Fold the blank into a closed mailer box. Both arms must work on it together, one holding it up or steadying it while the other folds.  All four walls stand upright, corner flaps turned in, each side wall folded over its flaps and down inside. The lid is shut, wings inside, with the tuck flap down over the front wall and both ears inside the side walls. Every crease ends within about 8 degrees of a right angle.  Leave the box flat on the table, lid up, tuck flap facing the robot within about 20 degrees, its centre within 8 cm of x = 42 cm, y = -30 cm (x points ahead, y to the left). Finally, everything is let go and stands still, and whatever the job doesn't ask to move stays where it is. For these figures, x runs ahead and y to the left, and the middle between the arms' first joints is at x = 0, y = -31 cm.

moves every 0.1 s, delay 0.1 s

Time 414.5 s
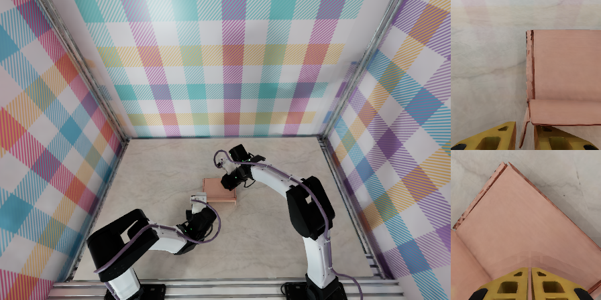C550 R496695358448584515566528570000 L471704341495546589600504504012

L501497500
hold
L502499502
L504499504
L505498504
L505498504
L503498502
L501498500
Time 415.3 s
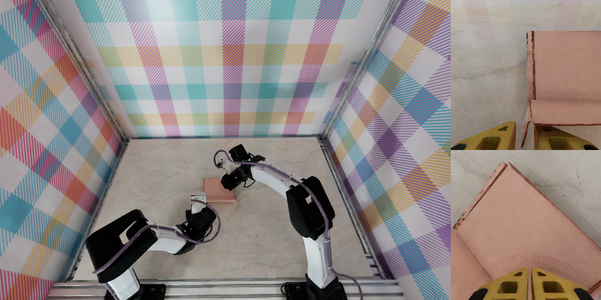C550 R496695358448584515566528570000 L471703341495546589600504504012

L501498500
L501498501
L501498501
L501498501
L502498500
L501498501
L501498501
L501498501
L502498501
L501498501
L501498501
L501498501
L501498501
L501498500
L501498501
L501498500
L501499500
L501498501
L501499500
hold
L501499500
L501499500
hold
L501498500
L501499500
L501499501501500499493
L501499501501500500493
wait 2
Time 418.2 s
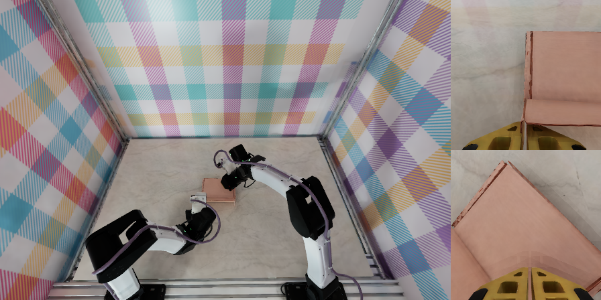C550 R496695358448584515566528570000 L471703341495545589600504504001

hold
hold
hold
hold
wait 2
L500500500501500499507
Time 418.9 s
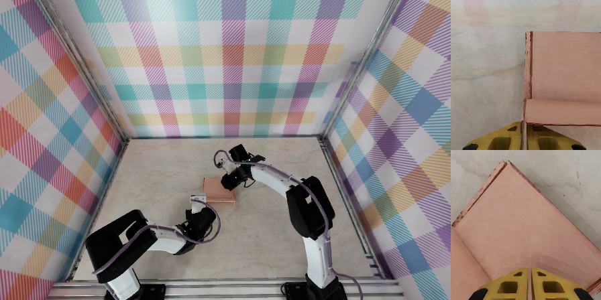C550 R496696358448584515566528570000 L471703341495545589600504504001

L500500500500500500507
L499501500500500500505
L499502499
hold
L499502499
L497503499499499502516
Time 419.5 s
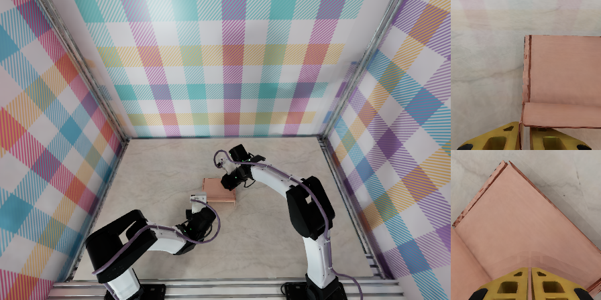C550 R496696358448584515566528570000 L472702341495544590600503504006

L495504498498499503516
L494501489498498504508
L493499482498498505500
L491497478497498505500
L491498482497498504500
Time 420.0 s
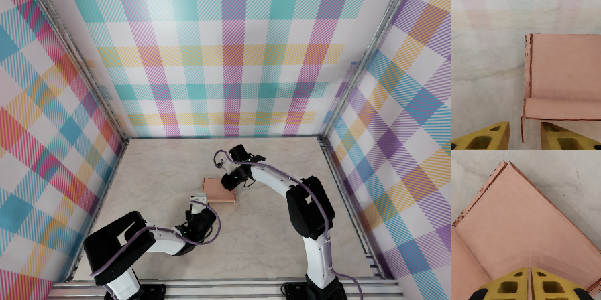C550 R496696358448584515566528570000 L471702339495544590600505503021

L495495481498498501500
L498492476499498499500
L499494479
L495497486
L490504494498496503500
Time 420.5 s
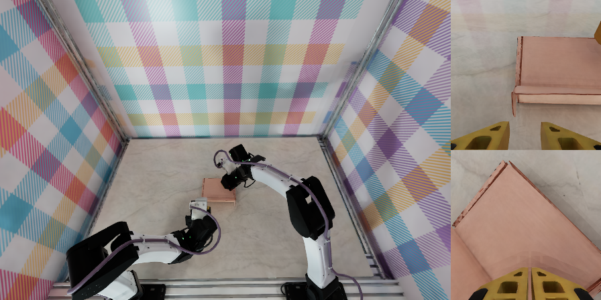C550 R496696358448584515566528570000 L474696333498543590600501501021

L490507495497497504500
L492506495498498503500
L492506495498498503500
L492505496498498503500
L493504496498498502500
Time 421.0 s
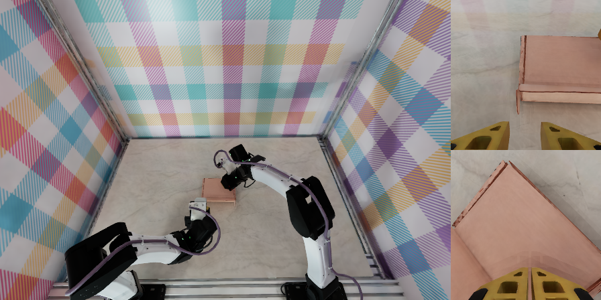C550 R496696358448584515566528570000 L473697332497543590600502502021

L494504496498498502500
L494504496498498502500
L494504496498498502500
L494504496498498503500
L494504496498498503500
L495503497499498502500
L496502497
L496502498
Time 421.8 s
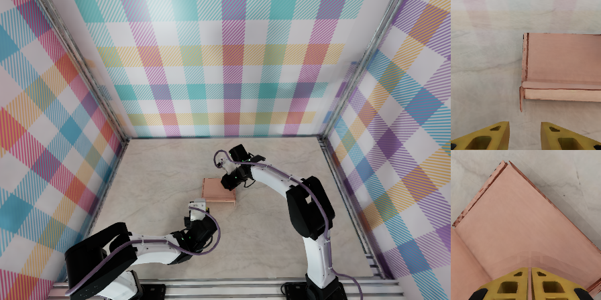C550 R496696358448584515566528570000 L472697332496544590600502503021

L496502498
L496502497
L496502497
L496502497
L496502497
L496502497
L496502497
L496502497
L497502498
L498501498
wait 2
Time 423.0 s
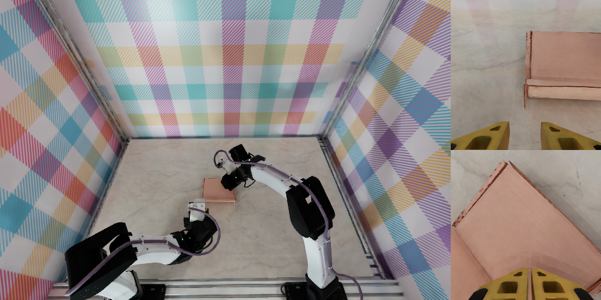C550 R496696358448584515566528570000 L471698331495544590600503504021

hold
hold
R499504501 L502494502494504502478
R498507502501500501500 L504488504488509503478
R497511502 L509487507482513504493
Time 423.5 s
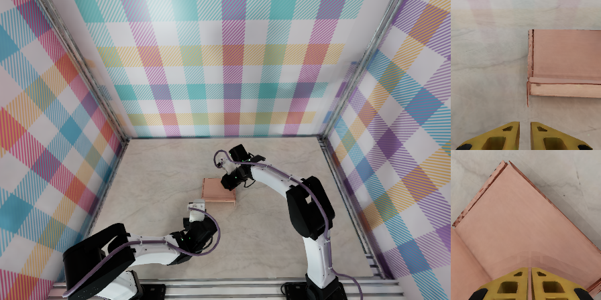C550 R496696358448584515566528570000 L471697331495546589600505504003

R497515501 L514489510478517504500
R498519499 L515500509474520507500
R498521497 L515510506472522508500
R499522496 L516511507472522507500
R499521496 L517511508473522506500
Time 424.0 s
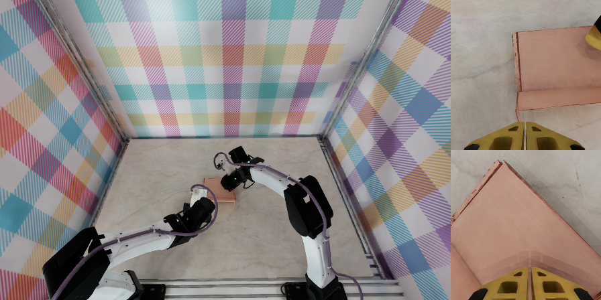C550 R495699359448584516566528570000 L474691336504564577599507489000

R500517496499501499500 L515511508482516504500
R500513496 L512509506490511502500
R500509497 L510514502495508501500
R501508497 L510518504497506499500
R501508497 L509523504498505498500
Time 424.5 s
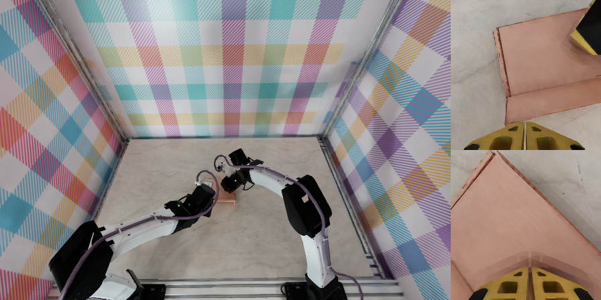C550 R495702359448584516566528570000 L476691339509574567597509477000

R501508497 L509526504499504497500
R501507497 L509529503499504497500
R501507497 L509528503499504497500
R501507497 L510520504499504496500
R501507497 L511516505500504496500
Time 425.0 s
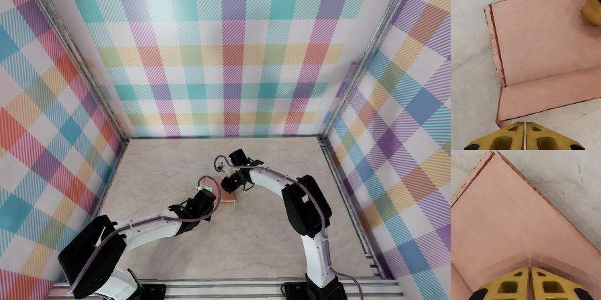C550 R495702359447584516566528570000 L475700338507575565597511476000

R501507497 L513515505500504496500
R501507497 L513518505499504497500
R501507497 L511519503499504497500
R501507496 L510516504499504497500
R502507496 L510515503499503497500
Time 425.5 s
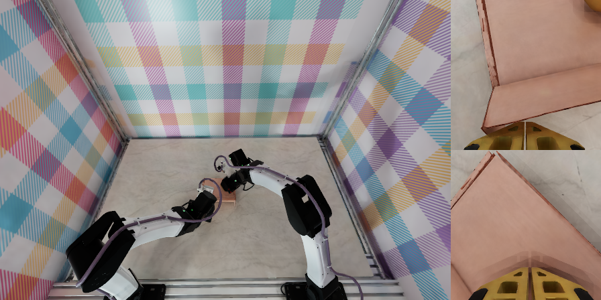C550 R495702359447583517566528570000 L476704338507575565597511476000

R502506496 L510515503499503497500
R502506495 L510516502498503498500
R502506495 L509515501498504498500
R502506495 L509513501498504498500
R502506495 L509510501499504497500
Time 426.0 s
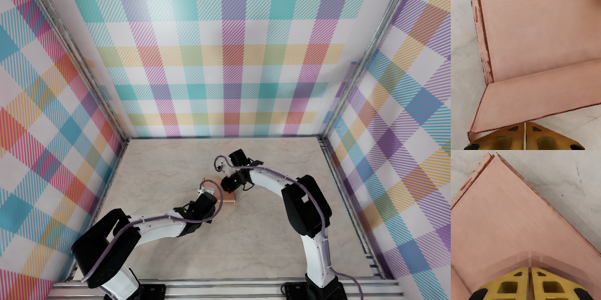C550 R495702359447583517566528569000 L476707338507576565596512476000

R502506495 L509509501499503497500
R502506495 L509510501499503497500
R502506495 L509509501498503497500
R502506495 L509509501498504497500
R502506495 L509509501498504498500
R502506495 L509509501498504497500
R502506495 L509509501498503497500
R502506495 L509509501498503497500
R502506495 L509509501498503497500
R502506495 L509509501498504497500
R502506495 L509509501498504497500
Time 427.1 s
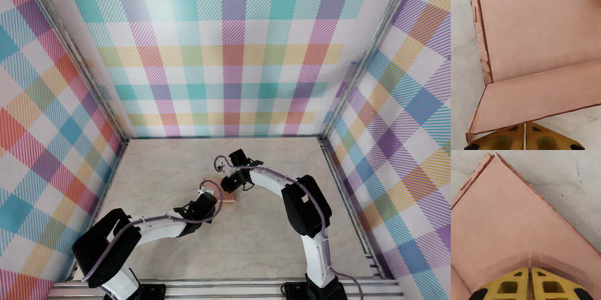C550 R495702359447583517566528569000 L476707338507576565596511476000

R502506495 L508508501499503498500
R502506495 L507505502499503498500
R502506495 L507505501499503498500
R502506495 L507505501499503498500
R502506495 L507505501499503498500
R502506495 L507505501499503498500
R502506495 L507505501499503498500
R502506495 L507505501499503498500
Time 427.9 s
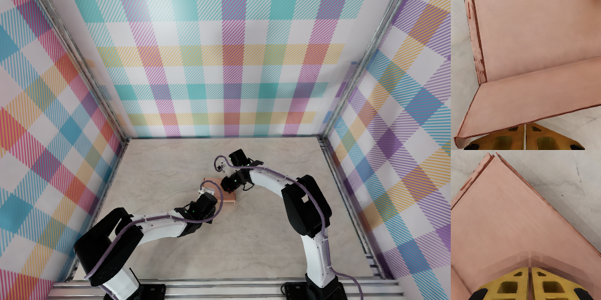C550 R495702359447583517566528569000 L477708338508576564596510475000

R502506495 L506504501499502498500
R502506495 L504502501
R502506495 L503500502
R502506495 L502499502
R502506495
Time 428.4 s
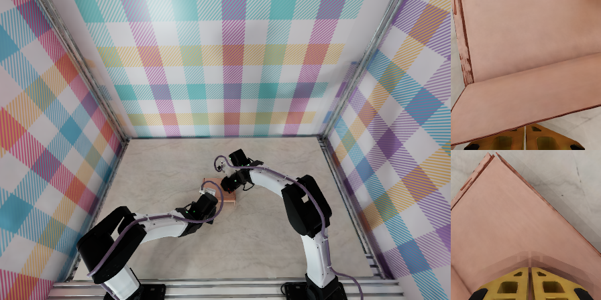C550 R495702359447583517566528569000 L478710338510577563596509474000

R502506495
R502506495 L495492491499501502500
R502506495 L489486481497500504500
R502506495 L489474480497500504500
R502506495 L489463483497500503500
R502506495 L493456494499499501500
R502506495 L497453502500499500500
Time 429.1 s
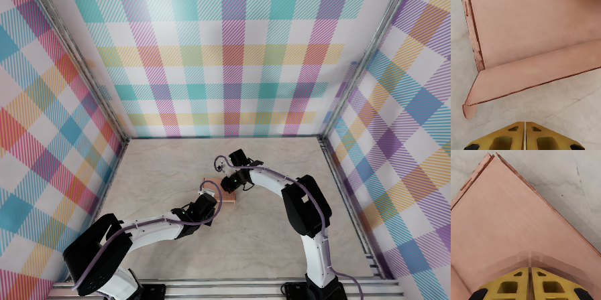C550 R495702359447583517566528569000 L477705334511578562595509472000

R502506495 L502461518501499499500
R502506495 L502473529502499498500
R502506495 L499485524
R502506495 L495495515
R502506495 L498503506500500501500
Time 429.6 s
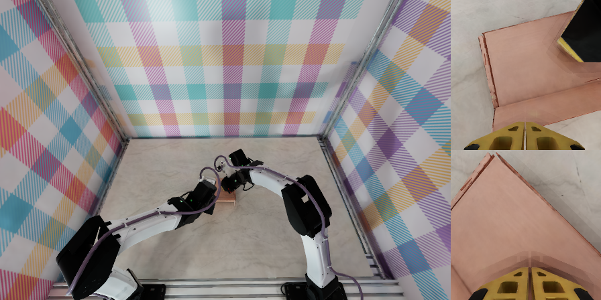C550 R495702359447583517566528569000 L479692341513575565596507473000

R502506495 L500505505
R502506495 L499510505
R502506495 L499514504
R502506495 L497517501
R502506495 L497518500
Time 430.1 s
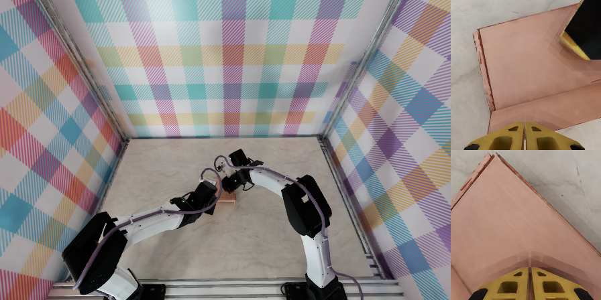C550 R495702359447583517566528569000 L479696342513576564596508472000

R502506495 L497517499
R502506495 L498516498
R502506495 L499514498
R502506495 L499512498
R502506495 L498510499
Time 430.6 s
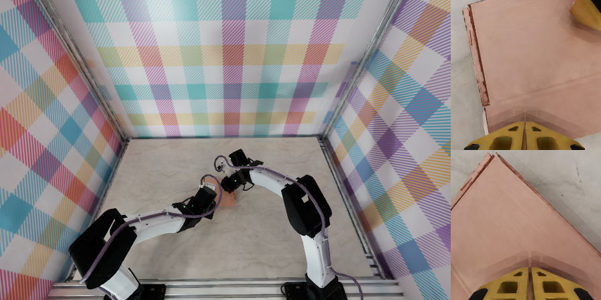C550 R495702359447583517566528569000 L478703341512576564596508472000

R502506495 L499507500
R502506495 L499507500
R502506495 L500507501500499500500
R502506495 L499509500
R502506495 L499511499499499502500
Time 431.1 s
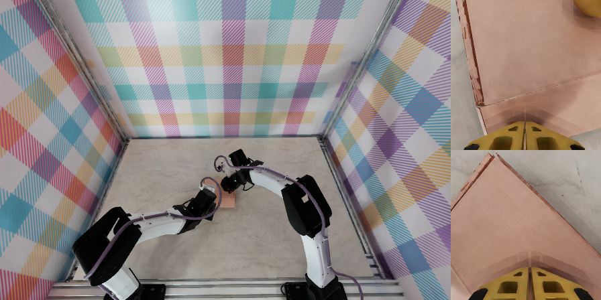C550 R495702359447583517566528569000 L478706340513576564596508472000

R503507496 L499508499
R503506496 L499506499
R503506496 L499503498
R503506496
R503507496498500498500
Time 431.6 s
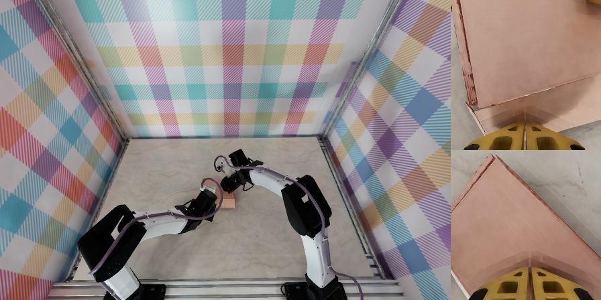C550 R495702359447583517566528569000 L478709340512577563596508472000

R503507496498500498500
R503506496
R503506496498500498500
R503506496 L497500500
R503507496498500498500 L497500501
R503507496498500498500 L497500501
R503507496498500498500 L497500501
R503507496498500498500 L497500501
R503506496 L497500501
R503506496498500498500 L497500500
R503507496498500498500 L497500500
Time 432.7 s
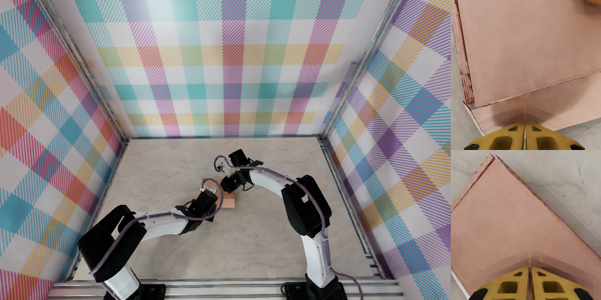C550 R495702359447583517566528569000 L479709340512576563596508472000

R503507496498500498500 L498501500
R503507496498500498500
R503506496498500498500
R503506496498500498500
R503507496498500498500
R503506496498500498500
R503506496498500498500 L498497497506495498500
R503506496498500498500 L497493494513491496500
R503507496498500498500 L498489490517488494500
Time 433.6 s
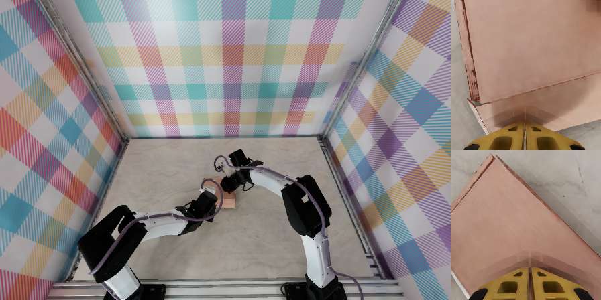C550 R495702359447583517566528569000 L478709340510576564596509474000

R503506496498500498500 L502480493521487491500
R503506496 L506477499523486488500
R503506496498500498500 L508478502523485486500
R503506496 L509488504520486487500
R503506496 L508500504516488490500
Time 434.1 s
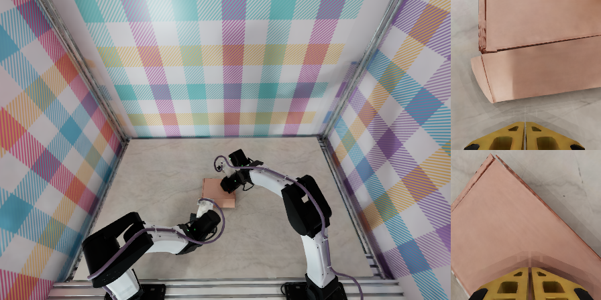C550 R495702359447583517566528569000 L477711333505564577599510486000

R503506496498500498500 L504505503511490493500
R503506496 L501502502507494495500
R503506496 L501498502503497496500
R503506496 L501498501
R503506496
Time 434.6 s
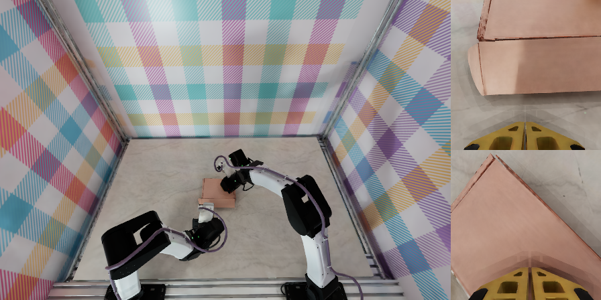C550 R495702359447583517566528569000 L479713332501554584600504496000

R503506496 L502499504
R503506496 L502499507
R503506496 L503499509
R503506496 L504498512
R503506496 L504498514
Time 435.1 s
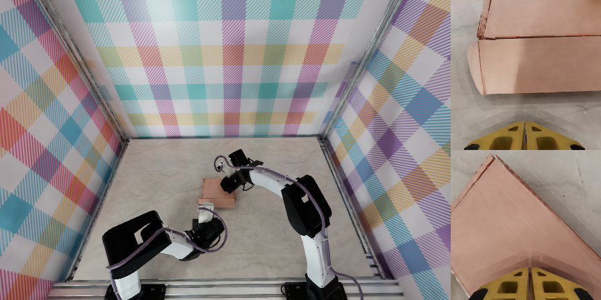C550 R495702359447583517566528569000 L479713332501554584600504496000

R503506496 L503498516
R503506496 L503498513
R503506496 L505498509
R503506496 L506498507
R503506496 L507498506
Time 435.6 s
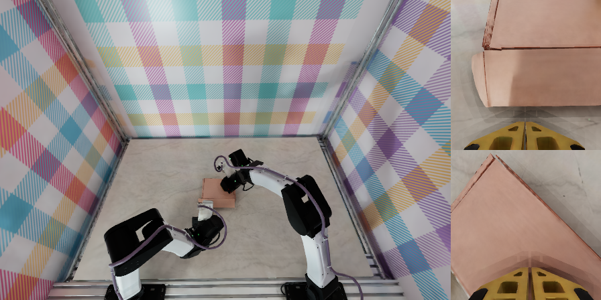C550 R495702359447583517566528569000 L478713335499553585600504498000

R503506496 L507498507
R503506496 L507498506
R503506496 L507498506
R503506496 L507498506
R503506496 L507498506
R503506496 L507498506
R503506496 L506498506
R503506496 L504498504
R503506496 L502499502
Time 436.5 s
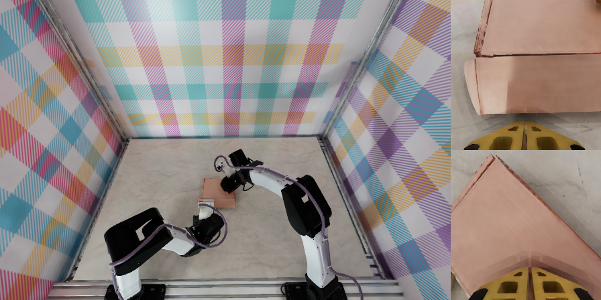C550 R495702359447583517566528569000 L479713336501554584600503497000

R503506496
R503506496
R503506496
R503506496 L502499504
R503506496 L503499508
R503506496 L503500510
R503506496 L502501510
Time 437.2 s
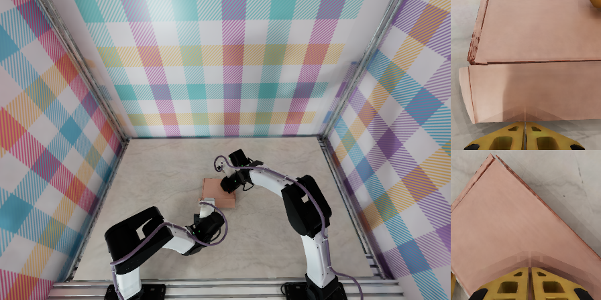C550 R495702359447583517566528569000 L480713338502554584600503496000

R503506496 L502499511
R503506495498500498500 L502498512
R503506495498500498500 L501494506502500500500
R503506495498500498500 L500491500503500501500
R503506496498500498500 L501487497504500500500
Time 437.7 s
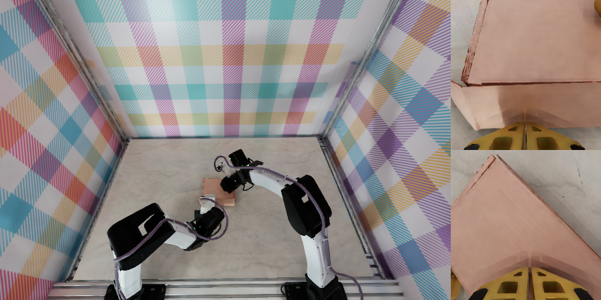C550 R495702359447583517566528570000 L480713341501554584600504497000

R503506495498500498500 L501483496504500500500
R503506495498500498500 L499479496505499500500
R503506496498500498500 L499475496506499499500
R503506495498500498500 L498474496507499500500
R503506495498500498500 L497476496506499501500
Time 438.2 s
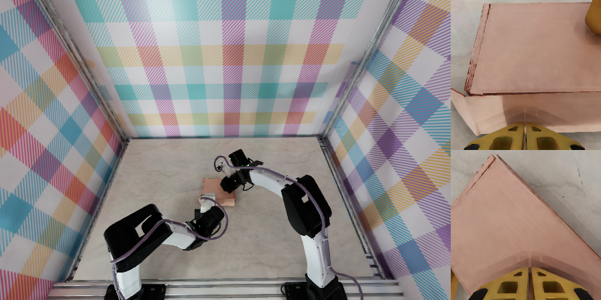C550 R495702359447583517566528570000 L481710342502552585600502496000

R503506495498500498500 L496478496506499502500
R503506495498500498500 L495478497506499502500
R503506495498500498500 L495478498506499501500
R503506495498500498500 L495478498506498501500
R504507494497500497500 L495482497505498501500
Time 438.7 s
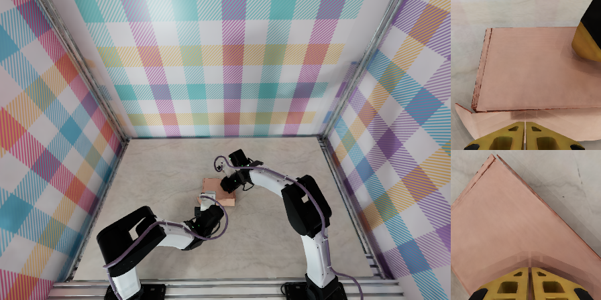C550 R495702359447583517566528570000 L481704343503548587600502495000

R505507493497500497500 L495485497504498501500
R505500492496500497500 L494488496503498502500
R505492492496500497500 L493489496503497502500
R504483493497500497500 L490487483503497502540
R504476494497500497500 L489485472503497502540
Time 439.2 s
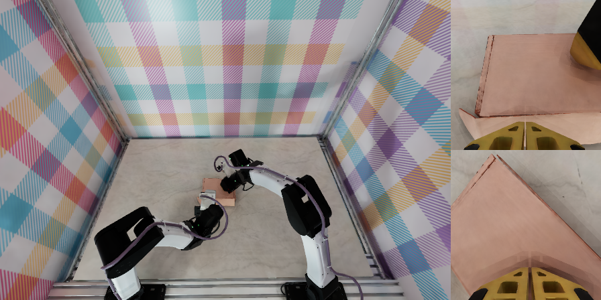C550 R495702359447583517566528570000 L481703343503547588600503495000

R504475496 L489486472503497501530
R501475500501500500500 L484489474502498499505
R497474505503499502500 L478493478502497498500
R496474506504499503500 L478495480502497498500
R496474506504499503500 L481495487502497498500
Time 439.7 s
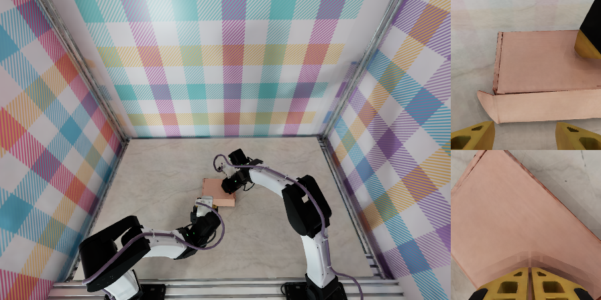C550 R496702357450586513568529568000 L478700335504546589600503494043

R495474507505500503500 L483495492502497499500
R495474507505500503500 L482496494502497499500
R495474507505500503500 L484495495503498499500
R495474507505499503500 L484494497503498498500
R495474507505499503500 L485494499503498498500
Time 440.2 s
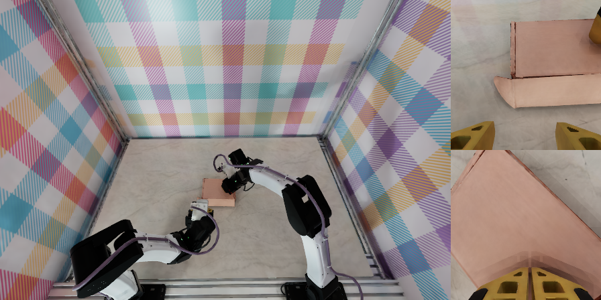C550 R497702356450586513568529568000 L473701332503547588600505494043

R495474508505499503500 L487493499503498498500
R495475508505500504500 L488493498503499498500
R494475508506499504500 L491493498502499498500
R494475509506499504500 L493493498502500498500
R494475509506499504500 L497493498502500497500
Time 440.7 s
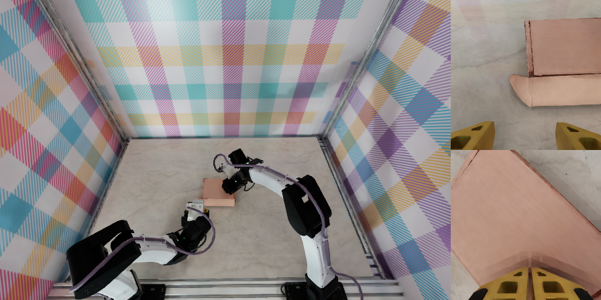C550 R497702356452587511568529567000 L470702332501547588600506496043

R494475509506499504500 L497494497502500497500
R494475509506499504500 L497494497502500497500
R494475509506499504500 L497494497502500497500
R494476508506499504500 L497494497502500498500
R495479507505499504500 L497494497502500498500
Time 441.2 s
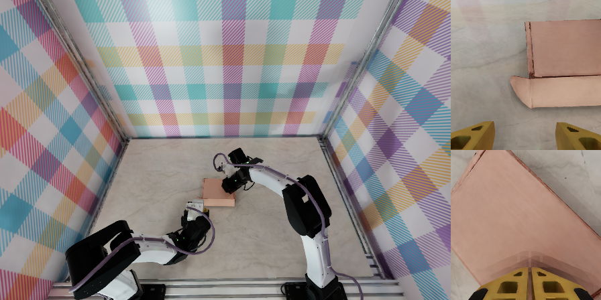C550 R497701357451586512568529567000 L469702332501546589600505496043

R497483504504499503500 L497494497502500498500
R497487503503499502500 L497494497502500498500
R498489503503499502500 L497494497502500498500
R497489503503499502500 L498494498
R497489503503499502500 L499496499
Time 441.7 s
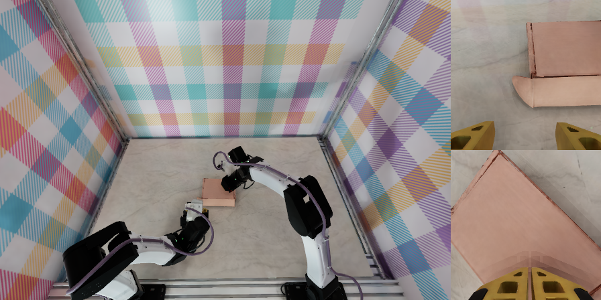C550 R496699357450586514568529568000 L469701332501546589600505496043

R498489503503499502500 L500498500
R497489503503499502500
R497489502503499502500
R498489502503499502500
R498489503503499502500
R498489503503499502500
R497489502503499502500
R498489502503499502500
R498489502503499502500
R497489502503499502500
R498489502503499502500
R498489502503499502500
R498489502503499502500
R498489502503499502500 L495499503495502494460
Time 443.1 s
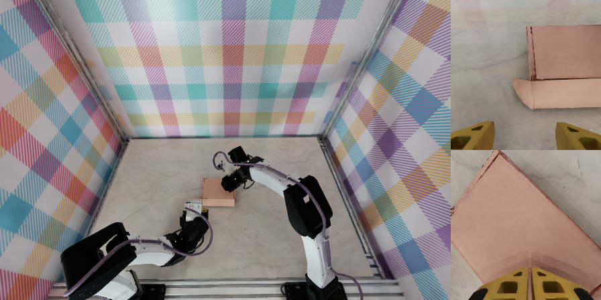C550 R496699357450586514568528568000 L469700332502545589600504496043

R498489502503499502500 L490498507490504487460
R497490503503499502500 L486498509485506482478
R497493503502499502500 L488503507481509481500
R497501503 L496511504478512480500
R496506503502500502500 L501515504476514480500
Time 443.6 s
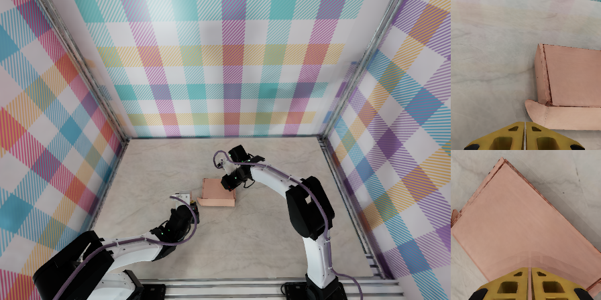C550 R496696358449585515567528569000 L463695337509548587599488497000

R496510502 L510513508476514478500
R496514502 L517506513478513476500
R497519499 L521503517480512475500
R497521498 L519508516479511476500
R497524497 L515509517479509476500
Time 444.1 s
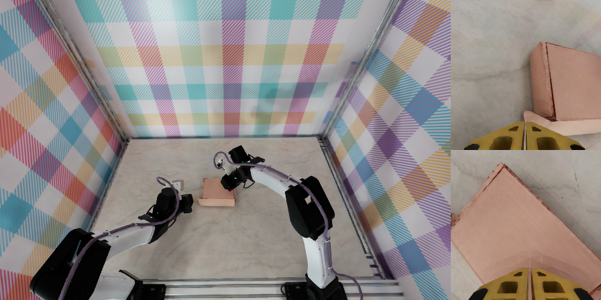C550 R495697359448584517567527569000 L460697345531561573592461494000

R497526496498500500500 L514507519480508476500
R498524495 L514507521483506478500
R499522495497500499500 L514510522485505480500
R500522495497500499500 L513509512488504485500
R500522495497500498500 L513514507492503490500
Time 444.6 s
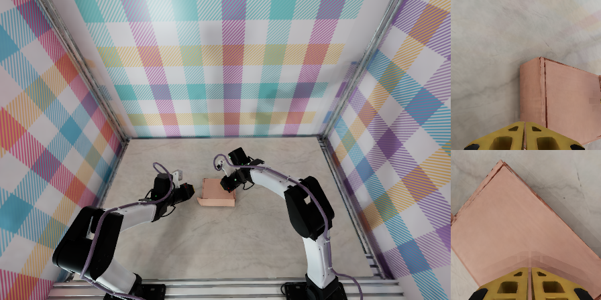C550 R495699358447583518566527570000 L461700355547563561581441499000

R500522495497500498500 L513514504496501494500
R500521495497500498500 L512513506498501496500
R500521496497500498500 L511513505498501496500
R501521496497500499500 L510511503499501496500
R501521496497500499500 L510511501498502497500
